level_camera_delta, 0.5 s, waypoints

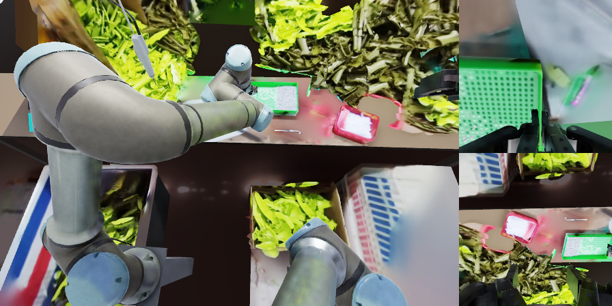R 389 330 284, 4 86 50, -100 0 8, 60. L 35 726 622, 6 94 34, -100 5 5, 5. Camera 763, -2 90 44, 100 3 0

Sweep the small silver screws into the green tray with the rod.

R500500500500500500499 L501505501500500500520
